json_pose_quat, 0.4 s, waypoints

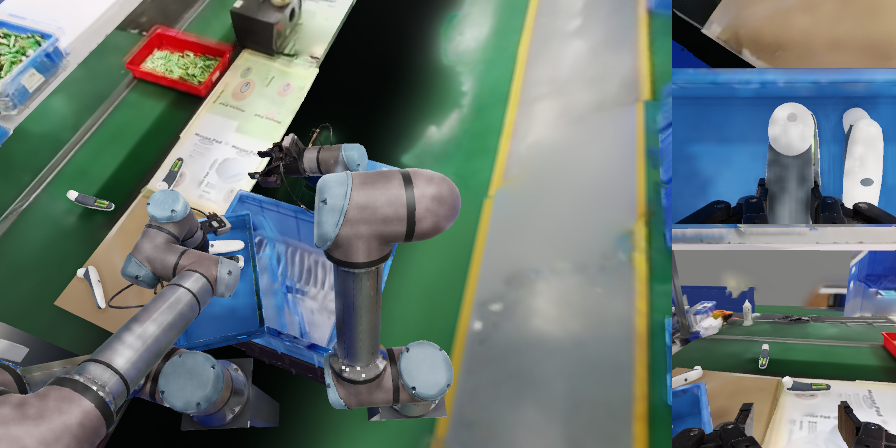R 565 143 291, 26 89 -37, 96 -28 0, 70. L 313 278 188, 0 1 -100, 99 15 0, 33. Camera -127 -50 1181, 49 -2 -87, -5 -100 0
{"right": {"position": [0.565, 0.143, 0.291], "rotation": [0.334, -0.664, -0.496, -0.449], "gripper": 0.070}, "left": {"position": [0.313, 0.278, 0.188], "rotation": [0.002, -0.654, -0.757, -0.002], "gripper": 0.033}}

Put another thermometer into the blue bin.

{"right": {"rotation": [0.335, -0.664, -0.495, -0.448]}, "left": {"position": [0.271, 0.270, 0.126], "rotation": [0.001, -0.646, -0.763, -0.003], "gripper": 0.000}}
